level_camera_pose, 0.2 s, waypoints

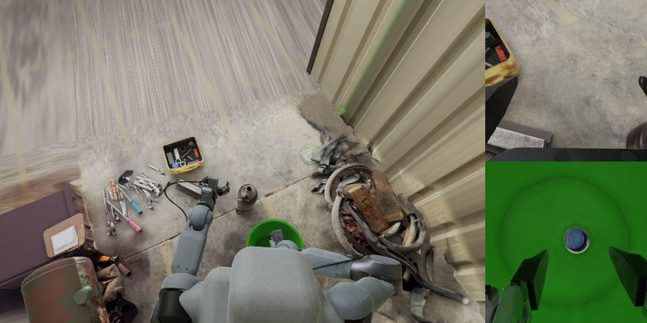R 169 1514 214, -6 98 17, 96 1 27, 57. L -106 1360 529, 17 59 79, 98 0 -22, 101. Camera 1591, 1 91 42, 100 -1 0
R542878304494598517596501527057 L474840382517559579598500478101

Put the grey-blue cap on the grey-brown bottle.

R543881303495599516596500527056
